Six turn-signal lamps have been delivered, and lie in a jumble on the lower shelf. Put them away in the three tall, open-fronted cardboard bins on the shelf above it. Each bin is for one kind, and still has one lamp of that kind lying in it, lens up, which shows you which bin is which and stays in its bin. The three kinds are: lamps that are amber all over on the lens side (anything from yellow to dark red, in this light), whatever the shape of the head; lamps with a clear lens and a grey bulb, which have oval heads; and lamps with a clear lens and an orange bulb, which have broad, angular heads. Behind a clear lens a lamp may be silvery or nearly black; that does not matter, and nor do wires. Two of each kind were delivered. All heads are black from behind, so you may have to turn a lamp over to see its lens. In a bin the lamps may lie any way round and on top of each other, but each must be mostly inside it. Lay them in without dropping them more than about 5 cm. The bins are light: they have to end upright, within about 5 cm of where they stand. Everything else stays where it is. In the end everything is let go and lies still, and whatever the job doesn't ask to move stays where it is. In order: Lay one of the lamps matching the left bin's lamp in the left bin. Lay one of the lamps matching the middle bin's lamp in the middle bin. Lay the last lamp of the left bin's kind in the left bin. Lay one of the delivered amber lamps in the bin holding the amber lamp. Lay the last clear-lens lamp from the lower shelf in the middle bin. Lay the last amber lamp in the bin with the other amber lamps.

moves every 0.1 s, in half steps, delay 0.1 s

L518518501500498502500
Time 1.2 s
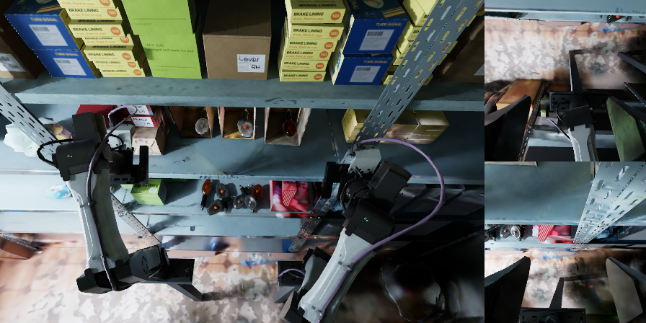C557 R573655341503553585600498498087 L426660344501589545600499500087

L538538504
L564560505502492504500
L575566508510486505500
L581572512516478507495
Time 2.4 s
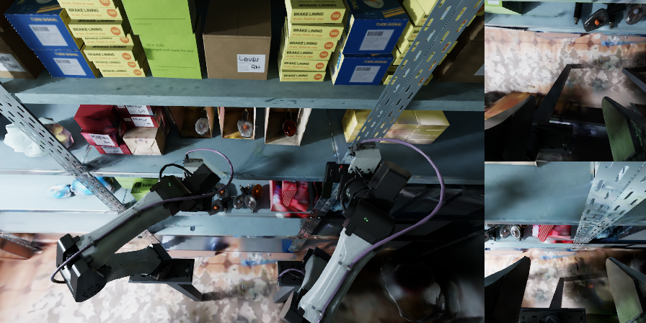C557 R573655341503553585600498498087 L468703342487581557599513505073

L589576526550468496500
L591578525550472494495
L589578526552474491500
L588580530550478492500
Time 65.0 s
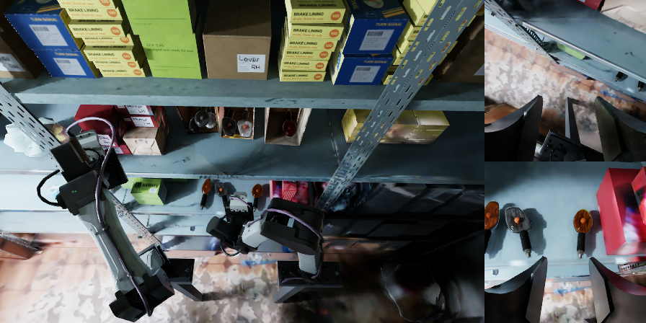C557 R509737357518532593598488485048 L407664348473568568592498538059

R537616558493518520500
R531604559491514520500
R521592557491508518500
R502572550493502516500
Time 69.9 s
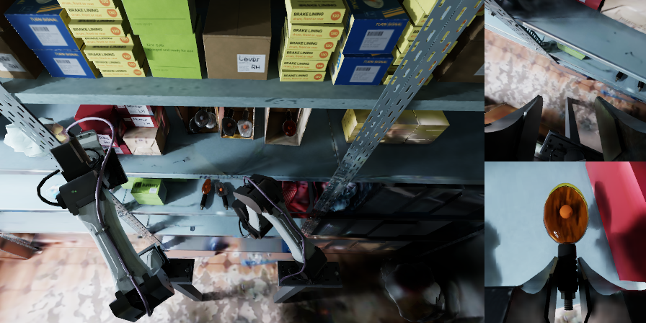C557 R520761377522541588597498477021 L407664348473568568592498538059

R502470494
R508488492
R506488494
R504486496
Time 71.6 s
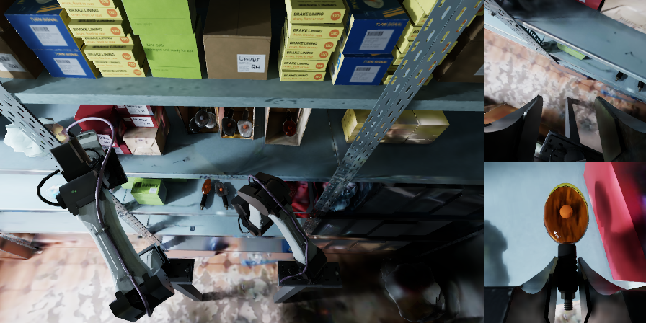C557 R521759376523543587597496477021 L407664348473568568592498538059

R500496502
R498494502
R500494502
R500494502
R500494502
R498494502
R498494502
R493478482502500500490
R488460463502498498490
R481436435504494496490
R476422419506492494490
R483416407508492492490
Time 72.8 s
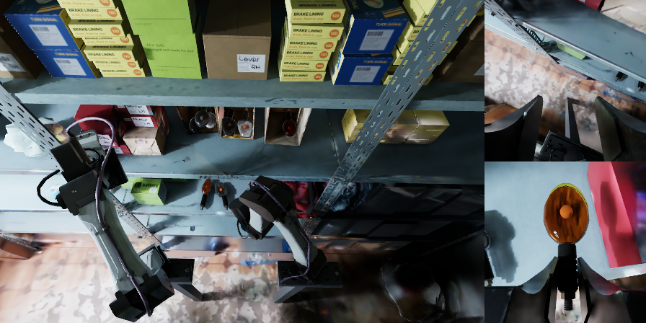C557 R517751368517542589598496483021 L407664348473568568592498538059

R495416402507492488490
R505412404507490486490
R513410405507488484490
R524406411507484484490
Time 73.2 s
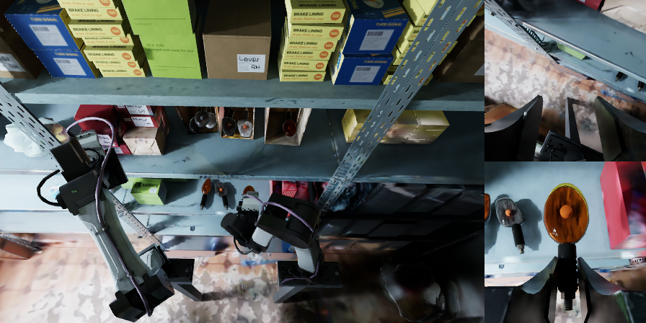C557 R510732350504538593600499497021 L407664348473568568592498538059

R530404414507482482490
R540402424509480482490
R545400432509480480490
R553396447509482480490
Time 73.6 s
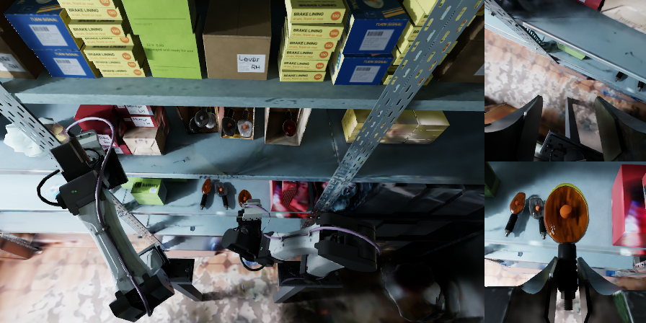C557 R509715338489534593599503511021 L407664348473568568592498538059

R556388459511484479490
R557376485509490480490
R560370503509496480490
R568382531503504474490
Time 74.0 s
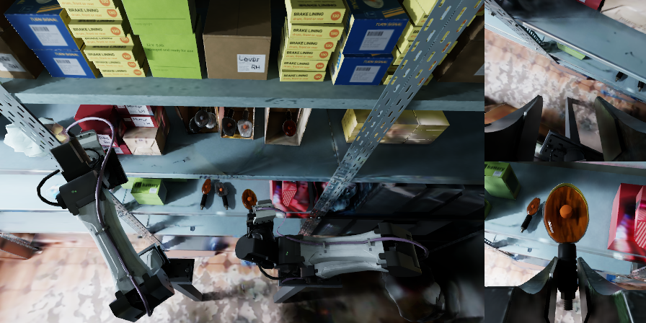C557 R515696333480531593598505520021 L407664348473568568592498538059

R571398549497508470490
R566418569489510471490
R550428576483506477490
R533432590483500485490
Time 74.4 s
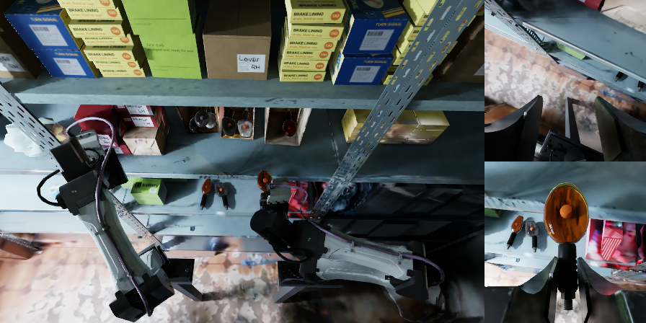C557 R528680344495534594600498506021 L407664348473568568592498538059

R517428599488496495490
R504430618494494502490
R491422633504490510490
R481420647513488513490
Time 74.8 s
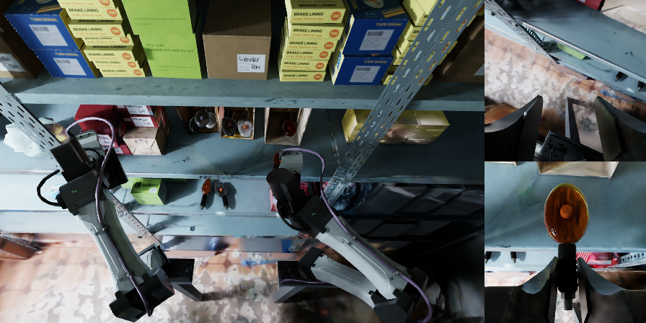C557 R538674361507543590600494495021 L407664348473568568592498538059

R474422658521486515490
R468426662525484513490
R468430666527484511490
R470436666524486509490
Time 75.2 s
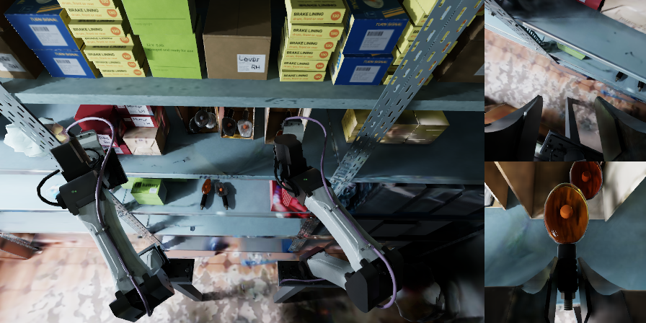C557 R539672385507545589600496494021 L407664348473568568592498538059

R472438666524486509490
R475456647514488507490
R478474629506488506490
R479502599498492506490
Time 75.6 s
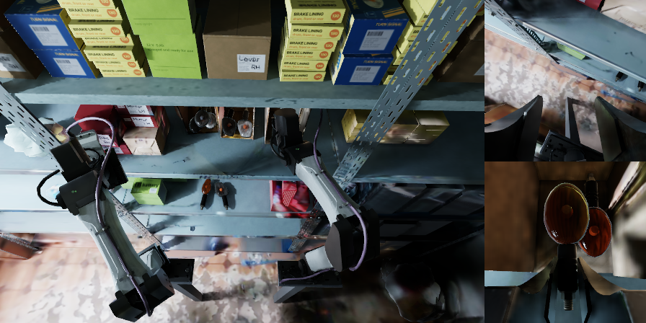C557 R539672403506546589600497495021 L407664348473568568592498538059

R484528573490494504490
R486538545492496502490
R492536532494500502490
R491514524
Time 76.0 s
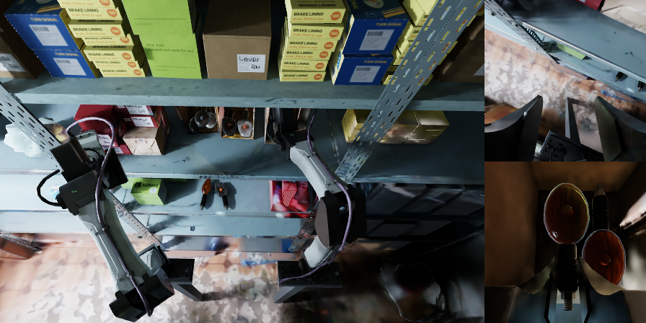C557 R538679410506552585600496495021 L407664348473568568592498538059

R493502522504500504490
R493498522504500504490
R493498522504498504490
R493498522506498504490
R493498522504500504490
R493498522504498504490
R493498522506500504490
R493498522504500504490
R493498522504500504490
R493498522504498504490
R493498522504498504490
R493498522506498504490
R493496522506500504490
R493498522504500504490
R493498522504498504490
R493498522506498504490
R493498522506498504490
R493498522504500504490
R493498522504500504490
R493498522504498504490
R493498522506498504490
R493498522506500504490
R493498522504498504490
R493498522504498504490
R491500526504500504490
R492504530
R492504530504500504514
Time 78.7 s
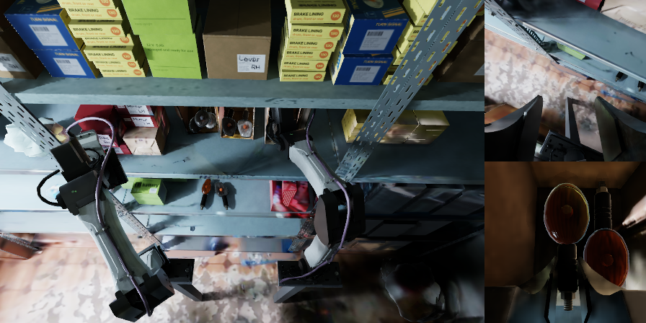C557 R538680410506552585600496495021 L407664348473568568592498538059

R491498528504500504513
R491492528506500506511
R491490528506498506500
R491490528506498506500
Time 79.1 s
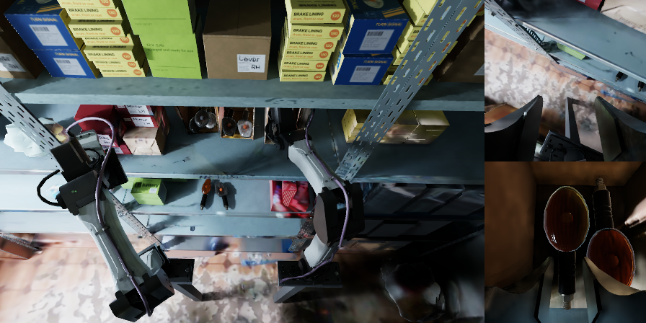C557 R538681410507553584600496495033 L407664348473568568592498538059

R491490526506498504500
R491490526506498504500
R491492526506498504500
R491484520506498504500
R491474514506498504500
R490468502506498504500
R492462492506498504500
R495450470506500504500
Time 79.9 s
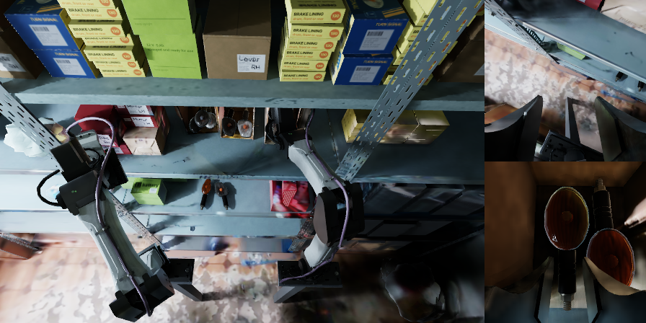C557 R538680410507553584600496495033 L407664348473568568592498538059

R500438450506500504500
R498442418506500504500
R493460392
R484488375
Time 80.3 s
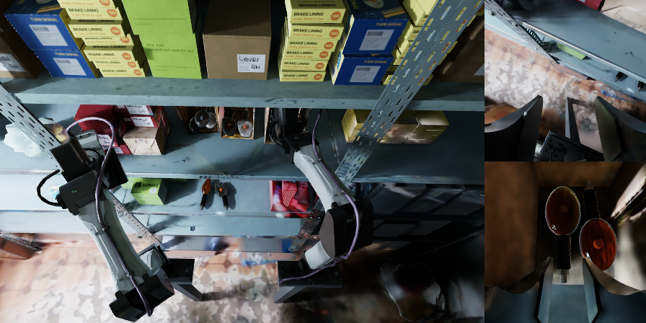C557 R538670396505549587600498495033 L407664348473568568592498538059

R478502375498500500500
R466518376500498498500
R458528378502498496500
R450538382504496496500
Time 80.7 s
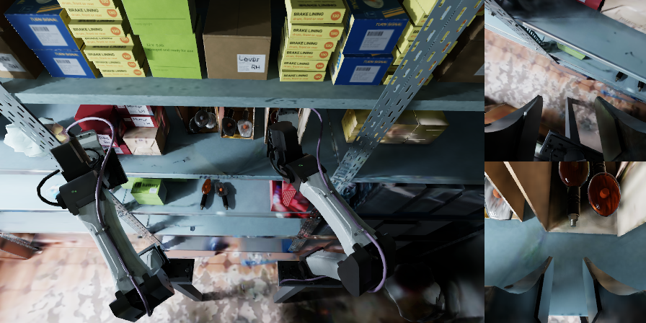C557 R532670377501548588600497500033 L407664348473568568592498538059

R448542388506498496500
R449556398510498496500
R449564406512500495500
R448580430514502495506
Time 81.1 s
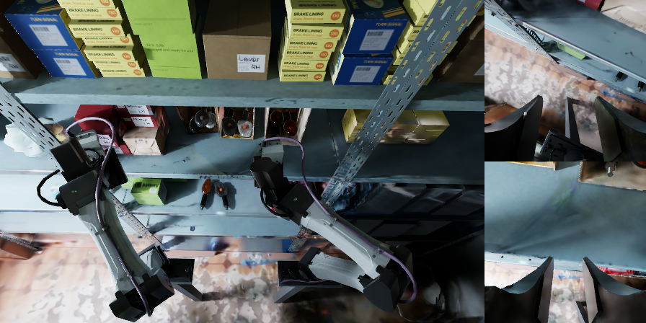C557 R520679357494545589599493510033 L407664348473568568592498538059

R445582451516504499506
R441590479518506503506
R434598495516508505500
R430604509516508509500
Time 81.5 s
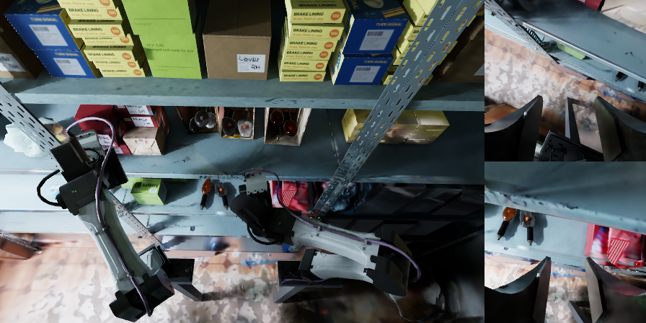C557 R511700349495543590598484513040 L407664348473568568592498538059

R425604514515506513500
R423602520515504515505
R421602526515502517505
R421602532513502519500
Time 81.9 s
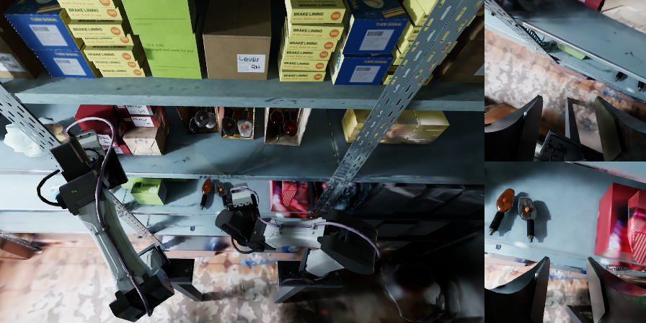C557 R503721350497541591598481512045 L407664348473568568592498538059

R424604536511500521500
R426602546509498522500
R427600556507496522500
R423592572505494524500
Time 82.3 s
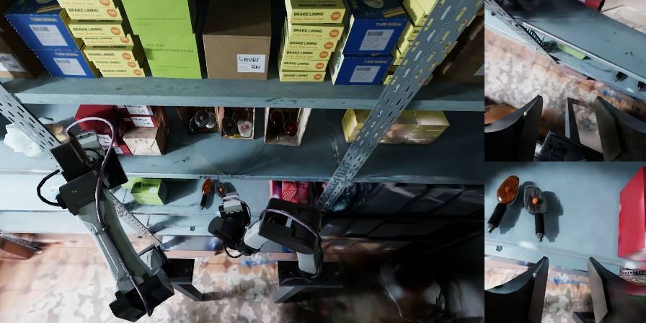C557 R498740354497540592598482512045 L407664348473568568592498538059

R420586584503490528500
R428574584501488526500
R438568575499486522500
R447554559501484518500
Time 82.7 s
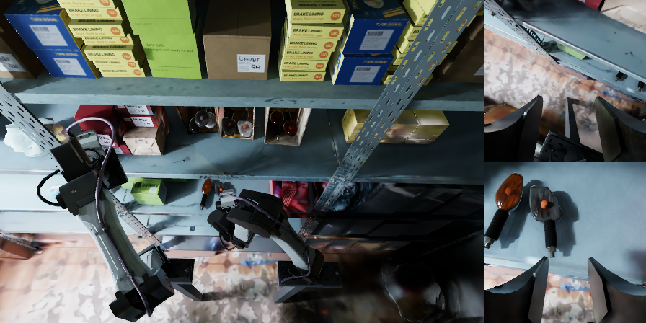C557 R490755368493540591599492512045 L407664348473568568592498538059

R454546546501484514500
R467532526500486508500
R475520515500490506500
R478512507500492504500
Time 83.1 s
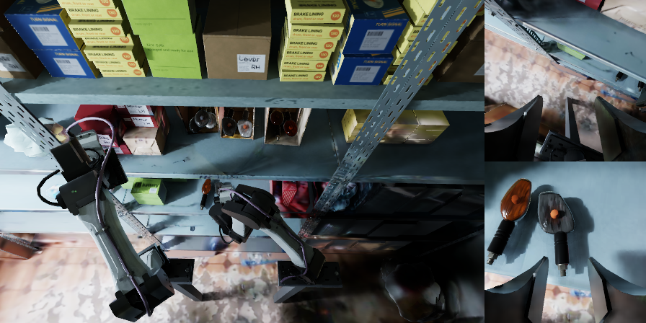C557 R488758371488540591599495515045 L407664348473568568592498538059

R482514505500492502500
R486514505500494502500
R488516505500494502500
R488514505
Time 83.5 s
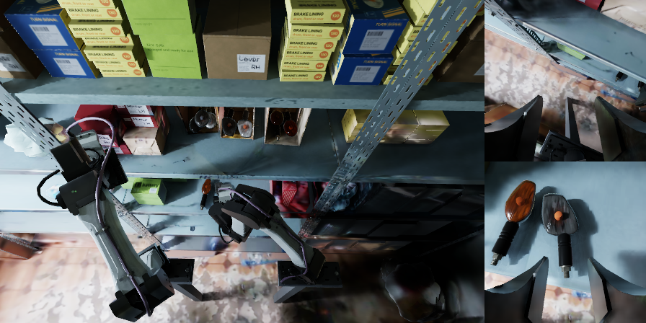C557 R486758372487540591599496516045 L407664348473568568592498538059

R488514505
R490516504
R490516504
R490516504
R490516504
R490516504
R494514502
R496508502
R496502502
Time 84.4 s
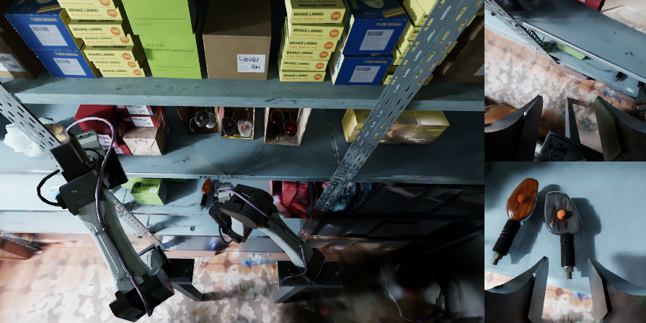C557 R486760372486540590598496517045 L407664348473568568592498538059

hold
hold
hold
hold
